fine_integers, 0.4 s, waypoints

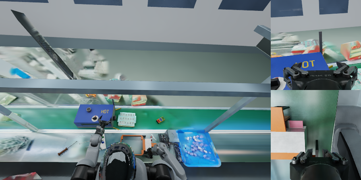R 192 -194 45, 0 35 -94, -100 1 0, 28. L 541 233 210, 96 -12 -26, -13 -99 -3, 102. Camera -62 -48 1348, 66 -2 -75, 0 -100 3
19240,-19375,4463,-20220,20371,3650,2845,54098,23339,20990,24475,-1955,18723,10180

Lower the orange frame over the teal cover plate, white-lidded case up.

19310,-19197,4070,-20222,20369,3656,2817,54098,23339,20990,24475,-1955,18723,10180
